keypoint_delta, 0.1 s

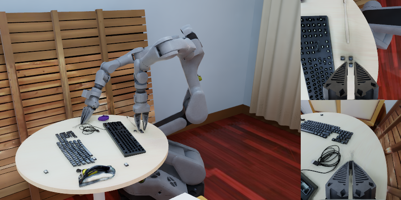R -442 787 1734, -36 81 -46, -79 0 61, 11. L -55 783 1627, 1 100 -3, 94 0 34, 27. Base. Camera 809, 0 34 94, 100 0 0

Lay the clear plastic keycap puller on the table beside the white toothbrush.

R505468501501500499508499491 L491474498502500502494499498 B500500500
